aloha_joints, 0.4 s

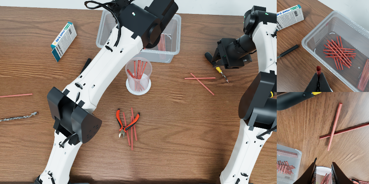R joints -9 135 123 -80 -23 65, 458 -263 107, 5 40 -91, -96 -23 -15, 20. L joints -38 131 142 -82 -43 -66, 463 63 261, 59 42 -69, 61 -79 4, 2. Camera 1 -2 858, 40 1 -91, 4 -100 0
[-0.660, 2.294, 2.473, -1.424, -0.745, -1.150, 0.02, -0.161, 2.358, 2.149, -1.389, -0.407, 1.129, 0.19]

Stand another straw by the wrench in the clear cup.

[-0.685, 2.311, 2.500, -1.441, -0.786, -1.091, 0.00, -0.181, 2.474, 2.221, -1.451, -0.373, 1.249, 0.20]
